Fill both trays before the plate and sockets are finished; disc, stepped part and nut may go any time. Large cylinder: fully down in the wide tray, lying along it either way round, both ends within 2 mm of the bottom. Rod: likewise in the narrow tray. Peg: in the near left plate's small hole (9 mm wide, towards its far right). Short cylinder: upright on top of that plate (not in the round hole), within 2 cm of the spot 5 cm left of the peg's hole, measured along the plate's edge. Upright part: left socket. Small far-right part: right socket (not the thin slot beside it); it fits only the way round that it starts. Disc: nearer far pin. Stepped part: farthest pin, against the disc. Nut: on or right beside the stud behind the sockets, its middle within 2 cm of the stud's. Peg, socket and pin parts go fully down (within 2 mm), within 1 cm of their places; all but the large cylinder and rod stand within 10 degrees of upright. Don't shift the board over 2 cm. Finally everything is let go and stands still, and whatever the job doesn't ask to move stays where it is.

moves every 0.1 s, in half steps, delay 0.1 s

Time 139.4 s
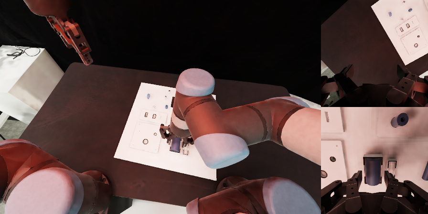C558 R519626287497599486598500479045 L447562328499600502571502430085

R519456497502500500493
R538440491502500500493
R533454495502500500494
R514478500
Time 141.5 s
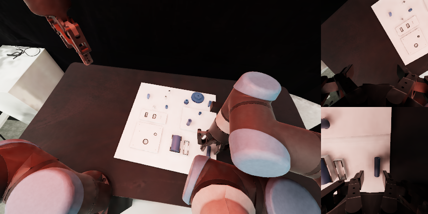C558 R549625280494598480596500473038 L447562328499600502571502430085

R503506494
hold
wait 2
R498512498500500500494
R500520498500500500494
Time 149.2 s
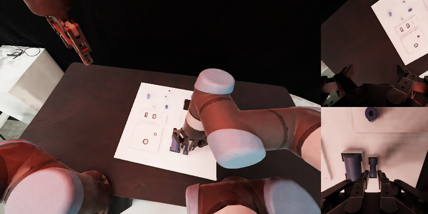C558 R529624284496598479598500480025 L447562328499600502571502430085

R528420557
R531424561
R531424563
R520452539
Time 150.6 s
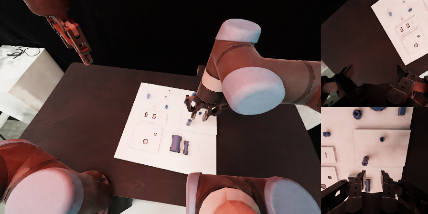C558 R540614310497599489598501480030 L447562328499600502571502430085

R540560569519502495500
R535548552515502496500
R524532530509500497500
R510514512
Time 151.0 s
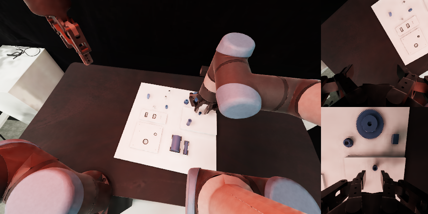C558 R546622320500600499598500479030 L447562328499600502571502430085

R502506500
hold
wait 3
R500508500
R500516498
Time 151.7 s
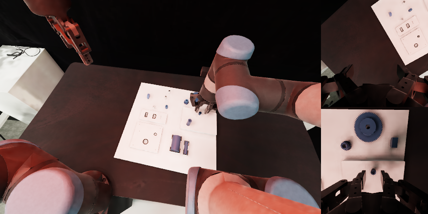C558 R547623321500600500598500480030 L447562328499600502571502430085

R500522498
R500520498
R500516500
R500512500
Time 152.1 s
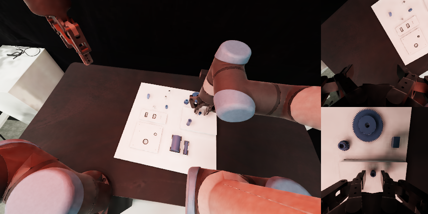C558 R547627321500600500598500480030 L447562328499600502571502430085

R500508500
R500504500
R500502500500502500470
R500500500500502500470
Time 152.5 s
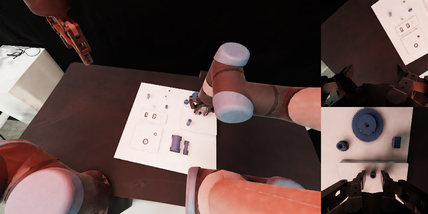C558 R547628321500600500598500480028 L447562328499600502571502430085

R500500500500500500472
R500498500500500500488
R500498500500500500489
R500496502500500500489
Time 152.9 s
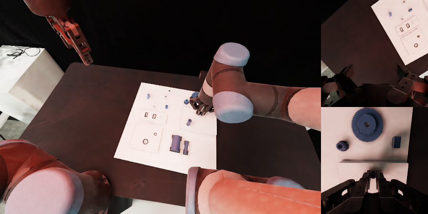C558 R547628321500600500598500479011 L447562328499600502571502430085

R500490502500500500489
R500484502
R500474502
R500470502
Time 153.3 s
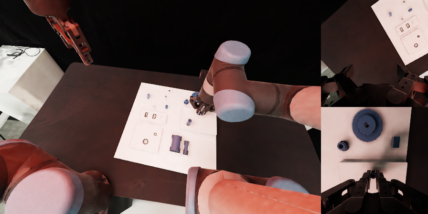C558 R547626321500600499598500479011 L447562328499600502571502430085

R483448493
R464432485
R447420478
R441424475
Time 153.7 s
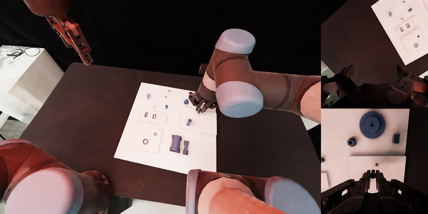C558 R543617319500600499598500479011 L447562328499600502571502430085

R462452484
R483476493
hold
hold
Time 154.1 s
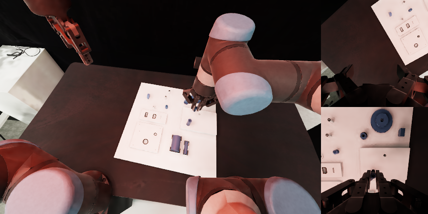C558 R537609317500600500598500479011 L447562328499600502571502430085

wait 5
R488504498
R458514494
R420528482
R384540466
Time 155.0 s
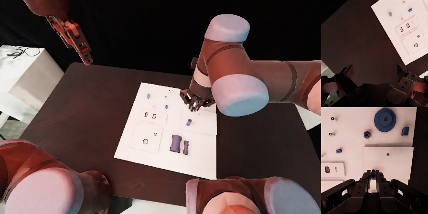C558 R533610316500600500598500479011 L447562328499600502571502430085

R364548447
R360552433
R374550423
R400544426
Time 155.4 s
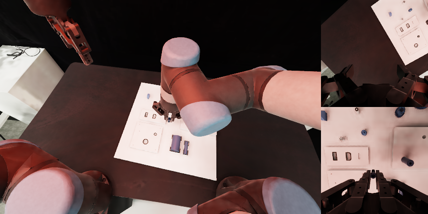C558 R506619305500600500598500479011 L447562328499600502571502430085

R437530446
R474516474
R495506491
R502504498
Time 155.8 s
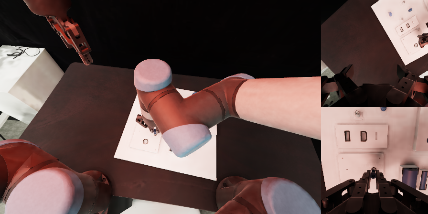C558 R498623298500600500598500479011 L447562328499600502571502430085

R502504498
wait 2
R500506500490500502490
R500510500481500503490
R500508500481500503490
R500506502483500504490
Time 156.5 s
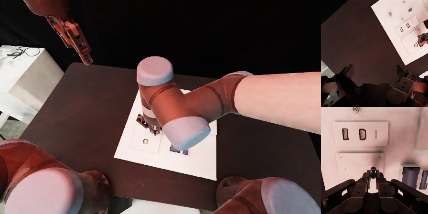C558 R498624298499600493598500479011 L447562328499600502571502430085

R499506504485500504490
R501506506485500504490
R501504504492500501490
R502502502
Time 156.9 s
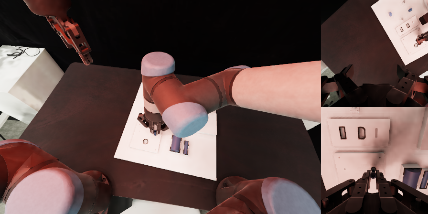C558 R498625298496599483598500479011 L447562328499600502571502430085

R500502502
R499502504
R499502504
R501502506
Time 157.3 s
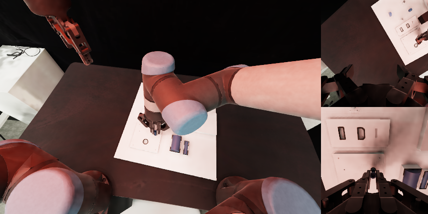C558 R498626299497598483598500479011 L447562328499600502571502430085

R501502506
R501502506
R499502504504500501490
R500502502508500499490
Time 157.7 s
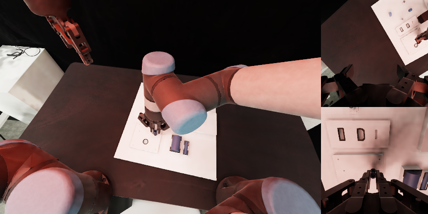C558 R499626299497599483598500479011 L447562328499600502571502430085

R500502500512500498490
R498502498512500498490
R498500498510500498490
R498500498510500498490
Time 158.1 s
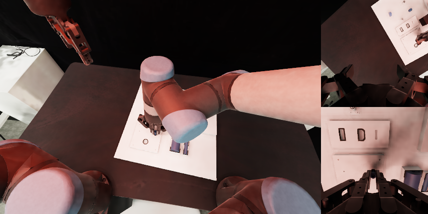C558 R498627299498599490598500479011 L447562328499600502571502430085

R500500498512500498490
R500502498512500498490
R500502498510500498490
R498502498510500498490
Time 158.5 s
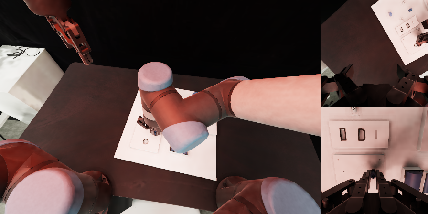C558 R498627298499600496598500479011 L447562328499600502571502430085

R500502498506500499490
hold
hold
hold
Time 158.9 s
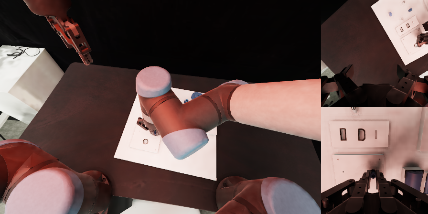C558 R498628298500600500598500479011 L447562328499600502571502430085

hold
R500498500500500500514
R500498500500500500513
R500500500500500500513
hold
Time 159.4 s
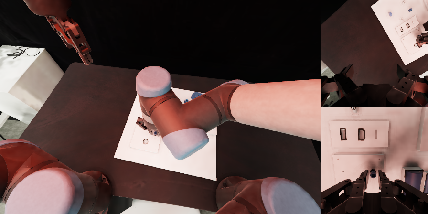C558 R498627298500600500598500479024 L447562328499600502571502430085

R498494500
R500490500
R500486502
R500484502
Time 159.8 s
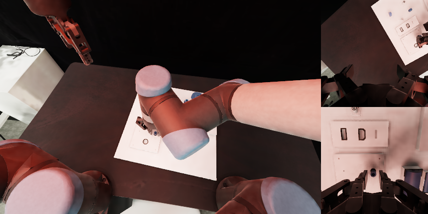C558 R498626298500600500598500479024 L447562328499600502571502430085

R511468506502500500510
R527452510502500500510
R538444516500500500508
R542446518
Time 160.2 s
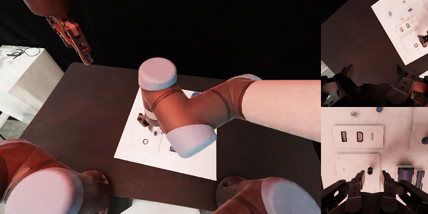C558 R501621299500600500598500479034 L447562328499600502571502430085

R527466512
R511484506
hold
hold
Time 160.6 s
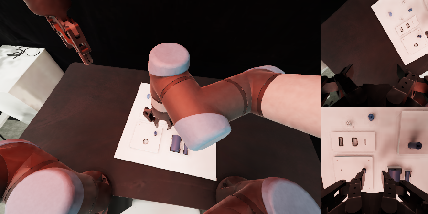C558 R506615300500600499598500479034 L447562328499600502571502430085

hold
R517500511
R558504529
R606510546
R639516547
R634516534
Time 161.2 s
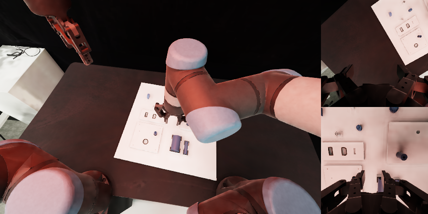C558 R518616306500600500598500479034 L447562328499600502571502430085

R596512518
R545506507
R510504499
hold
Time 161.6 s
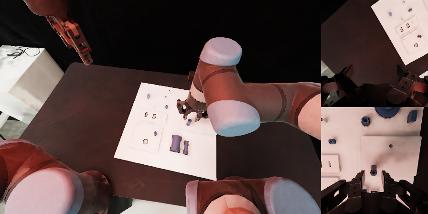C558 R533618309500600500598500479034 L447562328499600502571502430085

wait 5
R500510498
R502518498
R502522498
R500518500
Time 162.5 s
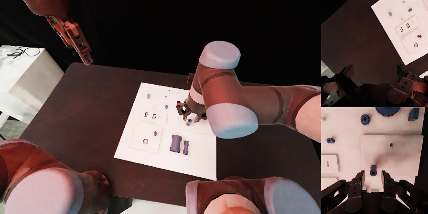C558 R533620309500600500598500479034 L447562328499600502571502430085

R500518500
R500518500
R500516500
R500512500
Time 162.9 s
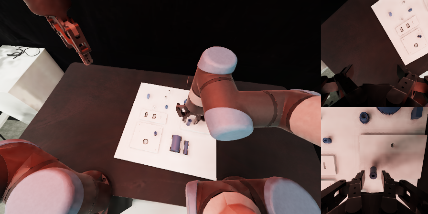C558 R533623309500600500598500479034 L447562328499600502571502430085

R500508500
R500504500
R500502500500500500466
R500500500500500500466
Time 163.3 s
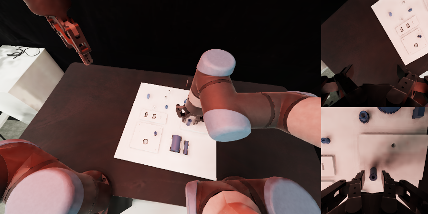C558 R533624309500600500598500479032 L447562328499600502571502430085

R500500500500500500470
R500498500500500500484
R500496502500500500486
R502496502500500500486
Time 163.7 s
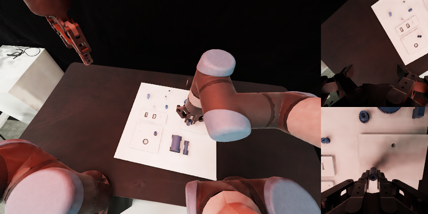C558 R533624309500600500598500479014 L447562328499600502571502430085

R502490502500500500486
R500484502
R500474502
R500470502
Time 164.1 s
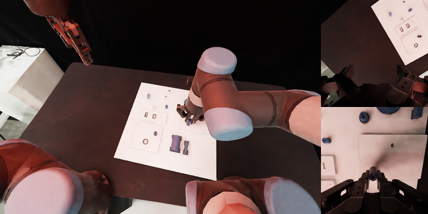C558 R533622309500600499598500479014 L447562328499600502571502430085

R482452499
R460438496
R466454497
R484480498
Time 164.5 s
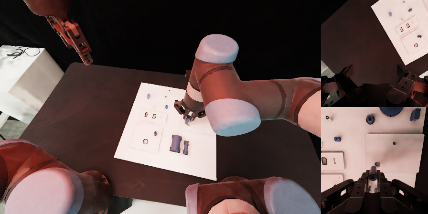C558 R529615308500600499598500479014 L447562328499600502571502430085

R500498500
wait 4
R490498502
R463500505
R422504505
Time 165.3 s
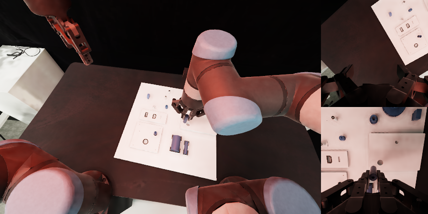C558 R526613308500600500598500479014 L447562328499600502571502430085

R385510499
R358516487
R346522473
R354526462
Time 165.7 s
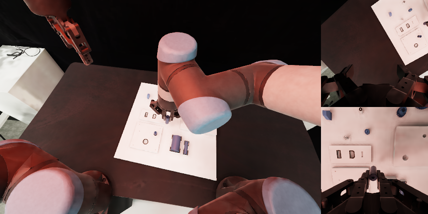C558 R507615307500600500598500479014 L447562328499600502571502430085

R377526459
R420518468
R462508484
R490502497
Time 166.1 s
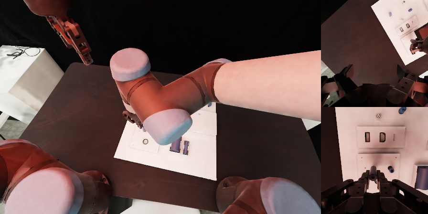C558 R486619300500600500598500479014 L447562328499600502571502430085

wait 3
R498502500
R500504500
R500506500
R500506500
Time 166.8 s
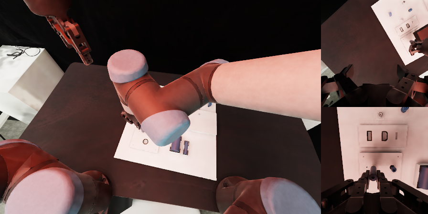C558 R486620301500600500598500479014 L447562328499600502571502430085

R500508498
R501506496
R503506496
R500506498
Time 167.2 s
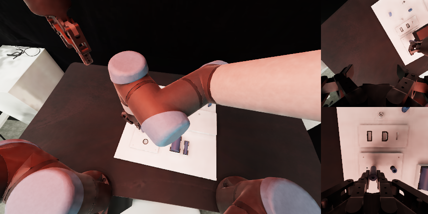C558 R486620301500600500598500479014 L447562328499600502571502430085

R502508498
R500508498
R503506496
R500506498
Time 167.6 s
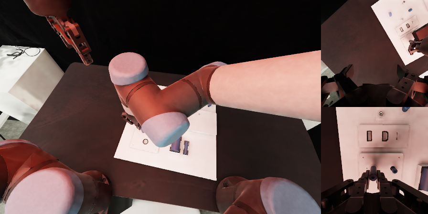C558 R486621301500600500598500479014 L447562328499600502571502430085

R502504498
R500504498
hold
hold
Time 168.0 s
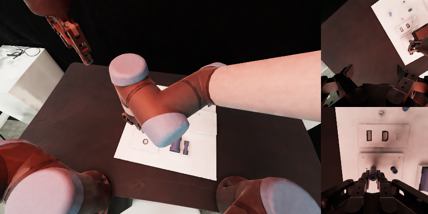C558 R486622301500600500598500479014 L447562328499600502571502430085

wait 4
R500500500500500500514
R500500500500500500513
R500500500500500500513
hold
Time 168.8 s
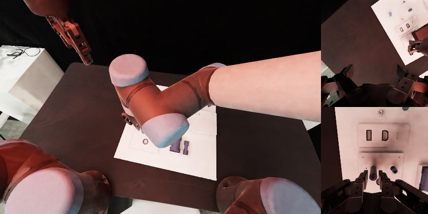C558 R486622301500600500598500479025 L447562328499600502571502430085

R500492500
R500484500
R500474500
R500470500
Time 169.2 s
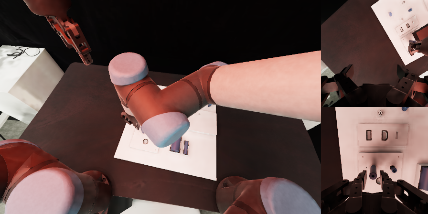C558 R486620300500600499598500479027 L447562328499600502571502430085

R511454518
R523440534
R522454530
R508478513
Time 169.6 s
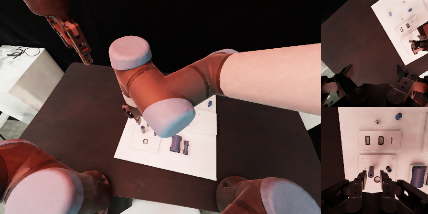C558 R489613304500600499598500479027 L447562328499600502571502430085

hold
R500496502
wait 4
R509506520
R535526564
R572552614
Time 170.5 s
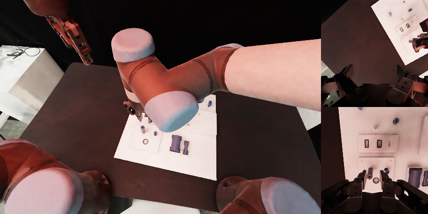C558 R490612306500600500598500479027 L447562328499600502571502430085

R605568639
R613568626
R586550586
R543526539
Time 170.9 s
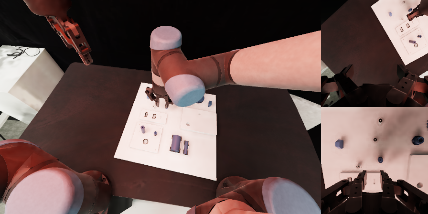C558 R507623329500600500598500479027 L447562328499600502571502430085

R513510508
hold
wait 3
R500512498
R500520498
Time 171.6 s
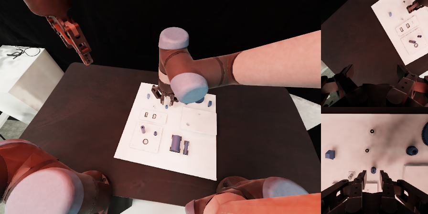C558 R511625332500600500598500479027 L447562328499600502571502430085

R500522498
R500518500
R500516500
R500518500
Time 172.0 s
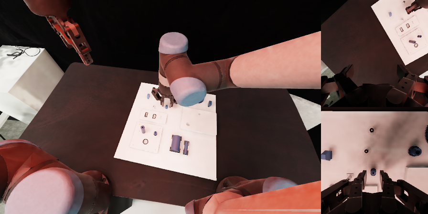C558 R511629331500600500598500479027 L447562328499600502571502430085

R500516498
R500514498
R500508498
R500506500
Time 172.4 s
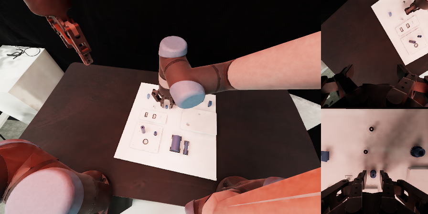C558 R511631331500600500598500479027 L447562328499600502571502430085

R500502500500500500473
R500502500500500500473
R500500500500500500475
R500498500500500500490
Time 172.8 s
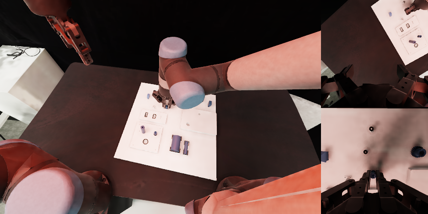C558 R511631331500600500598500479011 L447562328499600502571502430085

R500498500500500500489
R500496502500500500489
R500490502
R500486502
R500478502
R500474502
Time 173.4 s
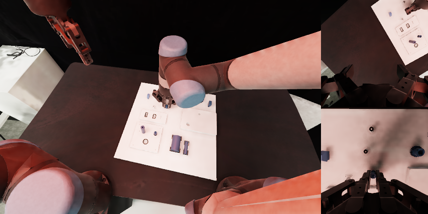C558 R511629331500600499598500479011 L447562328499600502571502430085

R481456507
R460440512
R464452511
R483476506
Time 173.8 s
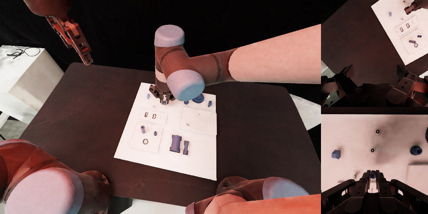C558 R507622332500600499598500479011 L447562328499600502571502430085

hold
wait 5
R483508506
R449528515
R435538517
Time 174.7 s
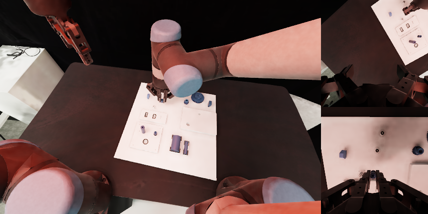C558 R504622333500600500598500479011 L447562328499600502571502430085

R456528510
R486510502
hold
hold
